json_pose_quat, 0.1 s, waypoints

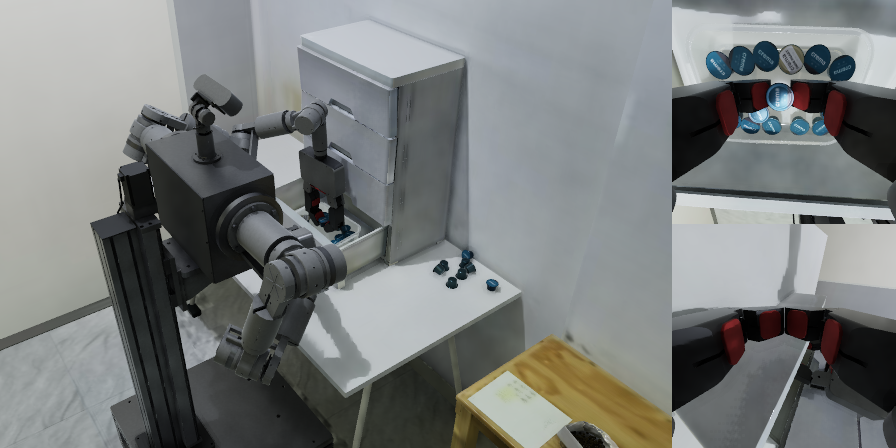R 313 140 101, 31 85 -42, 0 44 90, 1. L 499 224 55, 7 1 -100, 5 -100 -1, 3. Camera -550 -1267 1316, 49 67 -56, 81 -59 0
{"right": {"position": [0.313, 0.140, 0.101], "rotation": [0.131, 0.083, 0.840, 0.521], "gripper": 0.001}, "left": {"position": [0.499, 0.224, 0.055], "rotation": [0.004, -0.999, -0.024, -0.035], "gripper": 0.003}}

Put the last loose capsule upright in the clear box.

{"right": {"rotation": [0.132, 0.078, 0.841, 0.518], "gripper": 0.000}, "left": {"position": [0.500, 0.224, 0.046], "gripper": 0.022}}
